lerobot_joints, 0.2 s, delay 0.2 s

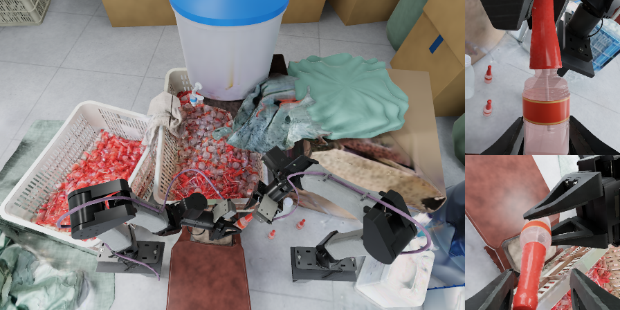R joints 41 80 52 -52 -42 -115, 118 -74 494, -35 59 -73, 43 79 43, 42. L joints -66 90 17 48 25 -14, 80 -28 442, -5 -92 -39, -91 -12 39, 30. Camera -164 -1 1324, 50 0 -86, 3 -100 2
{"right_j1.pos": 41.1, "right_j2.pos": 80.3, "right_j3.pos": 52.1, "right_j4.pos": -52.2, "right_j5.pos": -42.0, "right_j6.pos": -115.3, "right_grip.pos": 46, "left_j1.pos": -66.2, "left_j2.pos": 90.5, "left_j3.pos": 17.1, "left_j4.pos": 48.1, "left_j5.pos": 24.6, "left_j6.pos": -14.0, "left_grip.pos": 33}

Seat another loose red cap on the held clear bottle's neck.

{"right_j1.pos": 40.7, "right_j2.pos": 79.9, "right_j3.pos": 52.4, "right_j4.pos": -55.0, "right_j5.pos": -43.0, "right_j6.pos": -115.7, "right_grip.pos": 47, "left_j1.pos": -66.2, "left_j2.pos": 90.5, "left_j3.pos": 17.1, "left_j4.pos": 48.1, "left_j5.pos": 24.6, "left_j6.pos": -14.0, "left_grip.pos": 0}
